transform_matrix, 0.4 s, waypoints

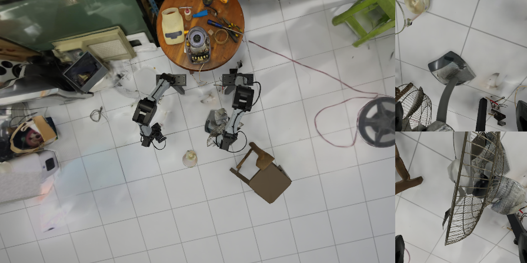R -379 -156 1, -11 -7 -99, 72 68 -13, 97. L -380 326 -117, -10 -29 -95, 84 50 -24, 98. Camera -254 -6 1320, -8 4 -100, 0 -100 -4
right matrix: -0.685 0.720 -0.114 -0.379 0.728 0.682 -0.069 -0.156 0.028 -0.131 -0.991 0.001; gripper: 0.097
left matrix: -0.541 0.835 -0.101 -0.380 0.819 0.496 -0.288 0.326 -0.190 -0.238 -0.952 -0.117; gripper: 0.098

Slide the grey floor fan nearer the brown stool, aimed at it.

right matrix: -0.533 0.842 -0.081 -0.371 0.846 0.529 -0.067 -0.151 -0.013 -0.104 -0.994 -0.073; gripper: 0.098
left matrix: -0.537 0.837 -0.102 -0.379 0.821 0.491 -0.290 0.326 -0.193 -0.239 -0.951 -0.118
